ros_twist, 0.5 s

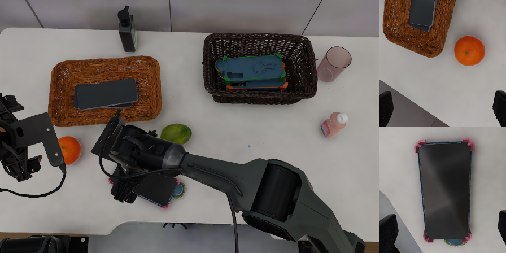R 183 116 108, 2 7 -100, 92 -39 0, 99. L 227 328 241, 41 5 -91, -85 -33 -40, 99. Camera 3 1 907, 35 0 -94, 2 -100 1

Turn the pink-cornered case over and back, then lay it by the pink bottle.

right_twist: {linear: {x: -0.001, y: 0.002, z: -0.097}, angular: {x: -0.13, y: 0.05, z: 0.00}}
right_gripper: {position: 0.100}
left_twist: {linear: {x: 0.000, y: 0.000, z: 0.000}, angular: {x: 0.00, y: 0.00, z: 0.00}}
left_gripper: {position: 0.100}
